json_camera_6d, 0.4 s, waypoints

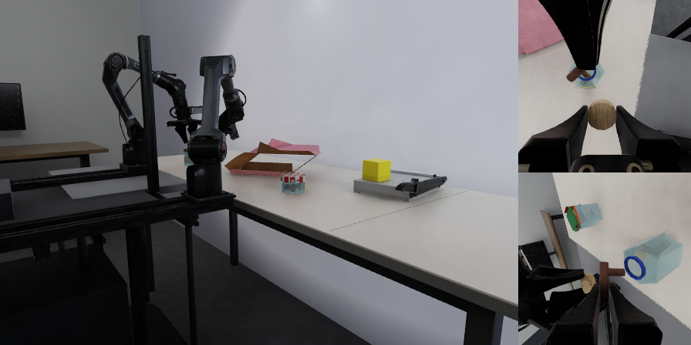R -225 -124 1459, -64 43 63, 29 90 -32, 11. L -290 -139 1493, 25 97 -7, -71 13 -69, 33. Camera 271, -1 -98 -18
{"right": {"position": [-0.225, -0.124, 1.459], "rotation": [0.708, 0.017, 0.706, 0.295, 0.901, -0.317], "gripper": 0.011}, "left": {"position": [-0.290, -0.139, 1.493], "rotation": [0.661, -0.223, -0.716, -0.707, 0.135, -0.695], "gripper": 0.033}}

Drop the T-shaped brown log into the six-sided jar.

{"right": {"position": [-0.230, -0.119, 1.460], "rotation": [0.698, 0.020, 0.715, 0.291, 0.905, -0.309], "gripper": 0.000}, "left": {"position": [-0.290, -0.139, 1.494], "rotation": [0.661, -0.223, -0.717, -0.707, 0.137, -0.694], "gripper": 0.000}}
